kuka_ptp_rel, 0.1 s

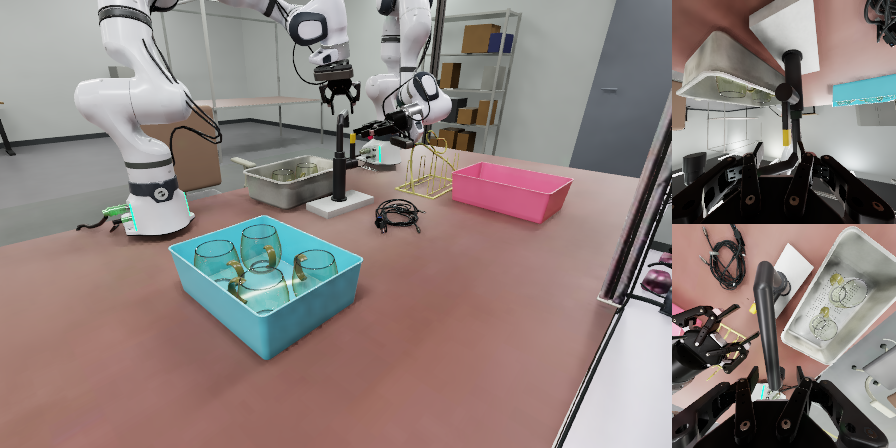R joints -30 -20 100 -114 36 126 109, 114 96 301, -9 27 -96, -81 -59 -9, 64. L joints -12 2 -25 -151 -94 107 -27, 210 84 239, -40 -89 -23, 91 -42 2, 54. Camera 990 -823 429, -64 65 -40, 71 70 1

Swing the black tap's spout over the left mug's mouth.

R: PTP_REL {A1 -0.32, A2 -0.18, A3 0.34, A4 -0.06, A5 0.33, A6 0.16, A7 -0.27}
R: GRIP(64.1)
L: GRIP(54.3)
